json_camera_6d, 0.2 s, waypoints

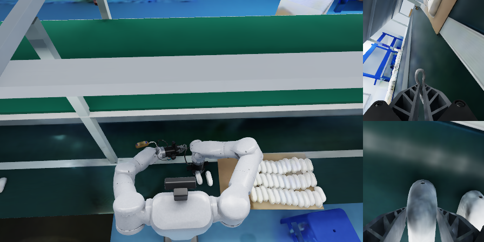R 105 342 1399, 6 71 70, 96 -23 16, 30. L 25 181 1473, 92 -16 36, -5 85 52, 3. Camera 1390, 0 -55 -83
{"right": {"position": [0.105, 0.342, 1.399], "rotation": [-0.271, -0.661, 0.700, 0.961, -0.229, 0.156], "gripper": 0.030}, "left": {"position": [0.025, 0.181, 1.473], "rotation": [0.390, 0.493, -0.778, -0.048, 0.855, 0.517], "gripper": 0.003}}

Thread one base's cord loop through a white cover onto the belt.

{"right": {"position": [0.103, 0.335, 1.389], "rotation": [-0.275, -0.664, 0.695, 0.960, -0.228, 0.162], "gripper": 0.016}, "left": {"position": [0.025, 0.181, 1.473], "rotation": [0.391, 0.491, -0.778, -0.046, 0.855, 0.517], "gripper": 0.000}}
